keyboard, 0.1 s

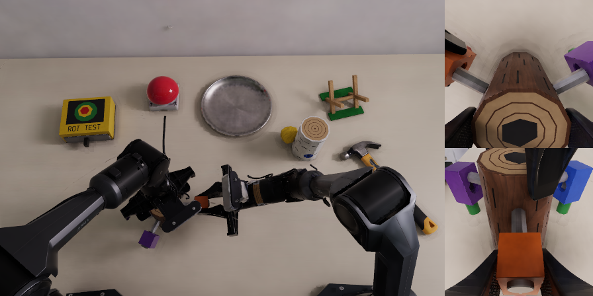R -52 804 232, -92 39 -8, -8 0 100, 28. L -132 760 223, -1 100 -2, -82 -2 -57, 70. Camera 876, 0 90 43, 100 0 0

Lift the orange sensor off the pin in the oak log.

R> d1 r2 l2 x11 L> x20
